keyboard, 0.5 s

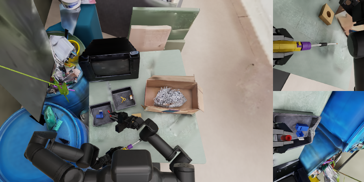R -151 1215 318, -84 40 36, 0 -67 74, 15. L -67 1251 82, 61 71 35, 49 0 -87, 26. Camera 1314, 2 92 38, 100 -2 0

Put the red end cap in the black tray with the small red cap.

R> a31 f34 w14 k13 e4 l8 x15 L> x26
